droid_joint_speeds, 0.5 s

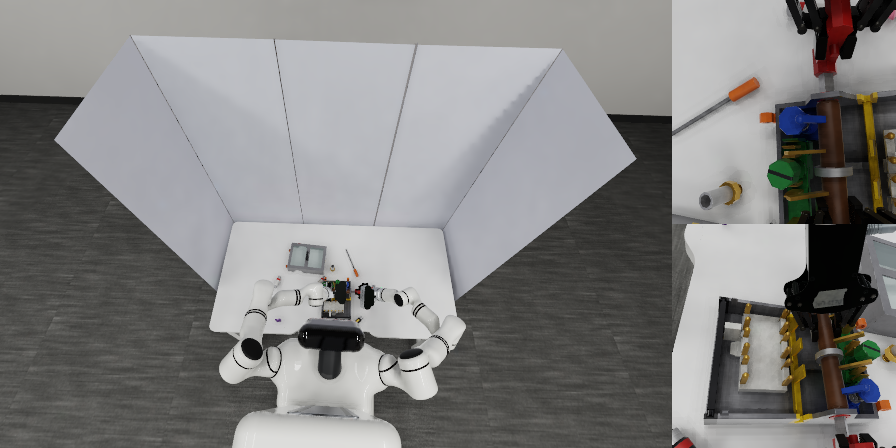R joints 27 90 -135 -76 74 34 -70, 366 -110 85, 29 49 -82, 94 1 34, 15. L joints -62 -110 156 68 -35 -52 3, 371 22 55, 37 -15 -92, -93 -3 -37, 21. Camera -82 -11 1504, 50 2 -87, 6 -100 1

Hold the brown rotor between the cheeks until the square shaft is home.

[0.00, 0.00, 0.00, -0.01, -0.02, 0.00, 0.03, 1.00, 0.03, 0.01, 0.01, 0.03, 0.05, 0.01, -0.03, 0.41]
